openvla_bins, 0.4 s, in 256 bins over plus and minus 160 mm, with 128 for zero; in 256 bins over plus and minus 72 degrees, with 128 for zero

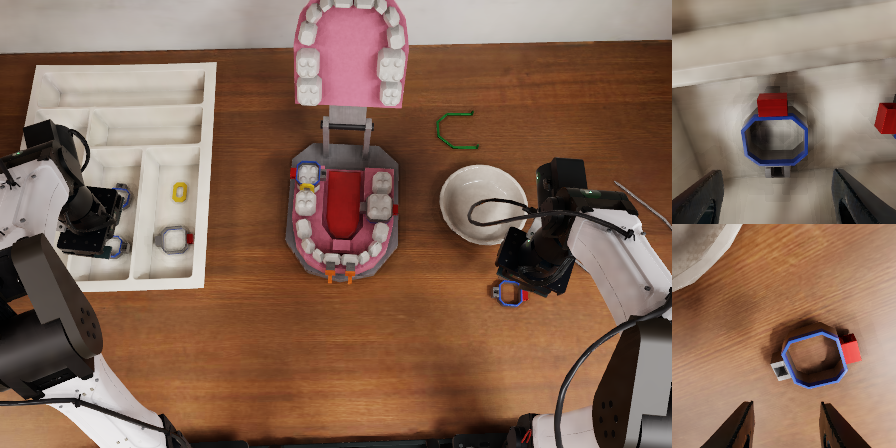R 277 85 868, -9 40 91, 90 43 -10, 32. L -372 23 903, -3 37 93, 10 -92 37, 55. Camera 906, 1 -36 -93

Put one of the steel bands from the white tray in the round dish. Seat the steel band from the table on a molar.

116 130 134 129 160 181 86 128 128 128 128 128 128 152
